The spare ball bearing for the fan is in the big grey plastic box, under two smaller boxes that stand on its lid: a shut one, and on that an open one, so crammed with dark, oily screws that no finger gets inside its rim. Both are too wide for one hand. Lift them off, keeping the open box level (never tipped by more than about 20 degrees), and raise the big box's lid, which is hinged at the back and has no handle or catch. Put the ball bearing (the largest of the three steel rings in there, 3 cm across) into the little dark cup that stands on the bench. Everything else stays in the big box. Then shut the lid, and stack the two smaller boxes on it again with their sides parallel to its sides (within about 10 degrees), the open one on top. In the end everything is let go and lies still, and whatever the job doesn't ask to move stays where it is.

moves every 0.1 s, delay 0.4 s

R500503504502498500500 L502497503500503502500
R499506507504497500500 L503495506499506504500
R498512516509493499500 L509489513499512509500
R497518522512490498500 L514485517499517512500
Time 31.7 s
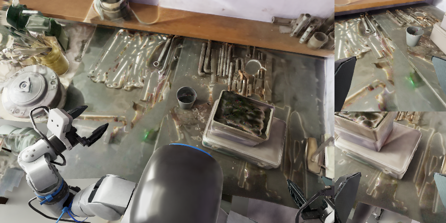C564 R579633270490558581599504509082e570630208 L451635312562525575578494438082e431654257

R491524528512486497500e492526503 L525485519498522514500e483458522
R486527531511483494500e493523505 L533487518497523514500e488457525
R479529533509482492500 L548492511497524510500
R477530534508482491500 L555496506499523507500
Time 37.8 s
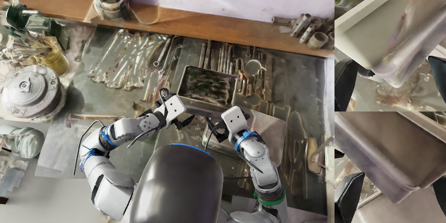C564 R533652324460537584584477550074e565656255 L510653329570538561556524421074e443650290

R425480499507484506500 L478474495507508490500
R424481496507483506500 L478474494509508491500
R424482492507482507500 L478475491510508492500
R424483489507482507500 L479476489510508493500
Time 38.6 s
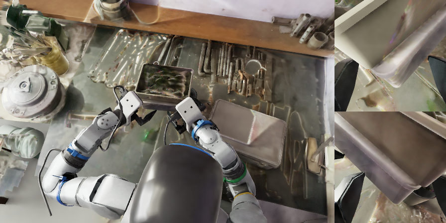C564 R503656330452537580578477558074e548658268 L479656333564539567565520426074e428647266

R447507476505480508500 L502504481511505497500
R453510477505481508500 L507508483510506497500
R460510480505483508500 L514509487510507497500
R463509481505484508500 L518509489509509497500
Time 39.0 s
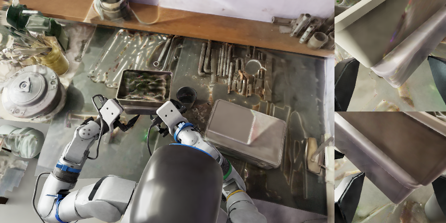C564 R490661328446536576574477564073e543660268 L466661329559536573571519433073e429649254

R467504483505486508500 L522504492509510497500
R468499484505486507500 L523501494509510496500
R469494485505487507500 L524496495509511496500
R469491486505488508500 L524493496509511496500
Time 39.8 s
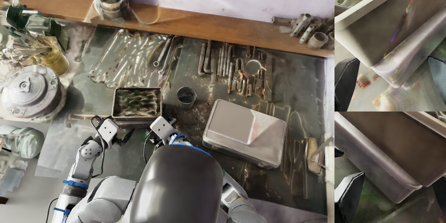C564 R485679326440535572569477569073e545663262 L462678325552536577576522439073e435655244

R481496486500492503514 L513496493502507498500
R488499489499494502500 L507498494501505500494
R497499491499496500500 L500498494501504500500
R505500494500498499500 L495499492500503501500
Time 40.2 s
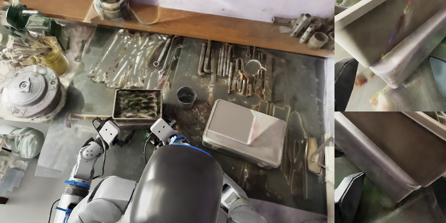C564 R485681326440535572568476569073e545663261 L462680324553535577575522438082e436656244

R510498492500496498500 L490497489500505501504
R514496493500495499500 L485495489499506501500
R511493493500494500500 L484496490499505500500
R505492493501494502500 L487497492499505500500e498496497
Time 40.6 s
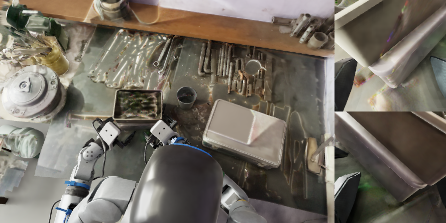C564 R485681324437535569566477571082e547663261 L462680324555534577574524437077e436655244

R500493495501496502500 L493499494e500499497
R498494497501497502500 L495500496
R496495499 L497501496
R496496499 L497502497
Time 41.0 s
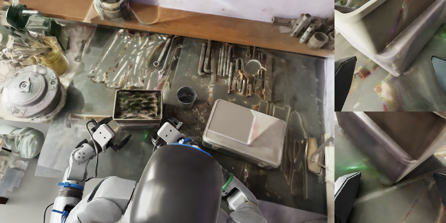C564 R491681322435537566562476575082e551663259 L459678321560534573569524432081e434654243

R497496500 L498502497
R497497500 L498502497
R497497500 L498501497
R498497500
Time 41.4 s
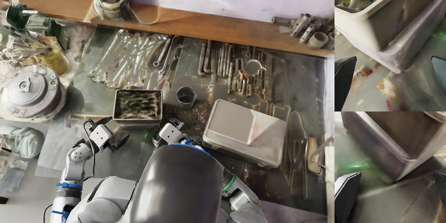C564 R491680321433536565561476576082e552662259 L458678320561533572568525431081e435654243

R499498500
hold
hold
hold
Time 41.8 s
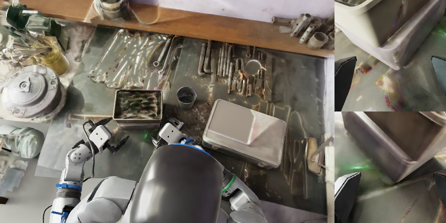C564 R490680321433536565561476576082e552662259 L457678320561534572568524431081e435654243

R501496499499501499500
R503492498
R510483495496502498500
R516477494495502497500
R525470492494503496500
R531467491495503497500
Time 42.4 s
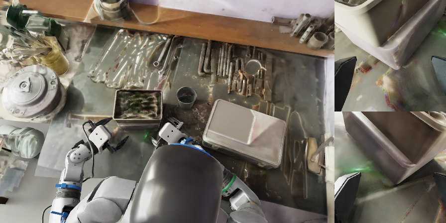C564 R490678320433536565561477576082e553662260 L457678320561534572568524431081e434653243

R543465488496503498500
R552465487498502500500
R560469485500502501500
R564473484502502503500
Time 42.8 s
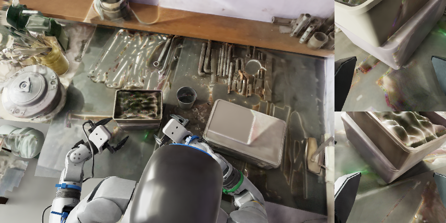C564 R497668318435541564562479576082e557659260 L457678320561534572568524431081e434653243

R565477481503502504500
R564477479505501506500
R563479477506503505500
R564480476506504504500
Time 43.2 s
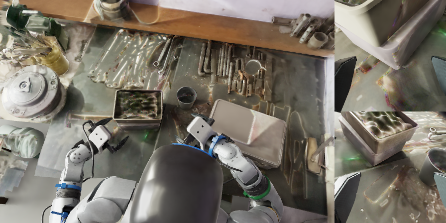C564 R517658313437543565563481575082e567654252 L457678320561534572568524431081e434653243

R566483473504507503500
R567485471503508502500
R568490467501511502500
R568493466501512502500
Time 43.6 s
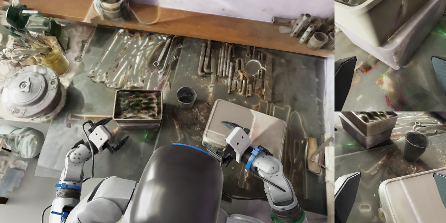C564 R540653302436536568567484572082e573648230 L457678320561534572568524431081e434653243

R567503466500515503500
R565511467500517504500
R557529474499518505500
R548541480499517506500
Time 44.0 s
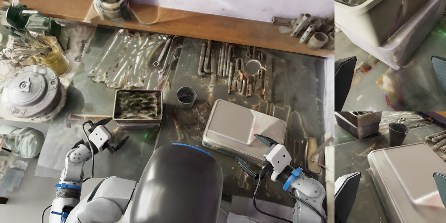C564 R559651292441533574574487566082e570646218 L457678320561534572568524431081e434653243

R530549491499512506500
R516551499498507505500
R506539502498503503500e499507507
R502528500497501502500e502500503
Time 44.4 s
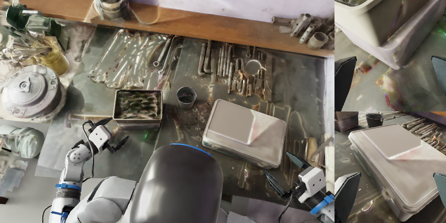C564 R579659284455527585587492548082e565650215 L457678320561534572568524431081e434653243

R501515498
R502507497
R503503497
R503502497
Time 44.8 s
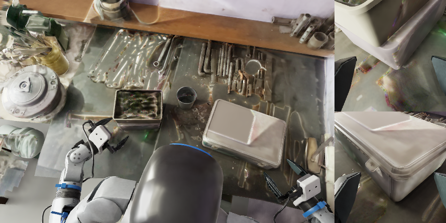C564 R581671285457525586589495546082e563654217 L457678320561534572568524431081e434653243

R504502497
R504502497
R503502497
R501501498
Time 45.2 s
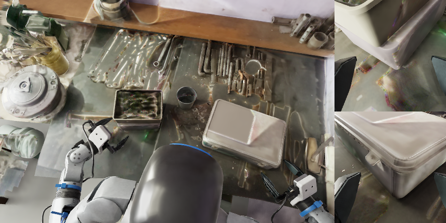C564 R580672285456525586589496546082e564653217 L457678320561534572568524431081e434653243

hold
hold
hold
hold
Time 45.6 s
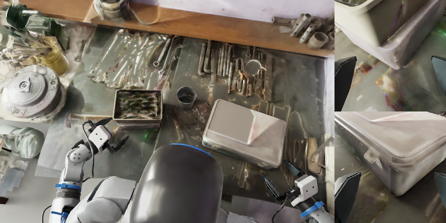C564 R581672285457526587589497545082e564653217 L457678320561534572568524431081e434653242

R497500502 L499494499500499499500
R494500503 L497486498500498498500
R488501506 L497467496500497496500
R484502509 L498451496501496494500
R484499509 L510441498502498492494
R486496508 L522439500502501490494
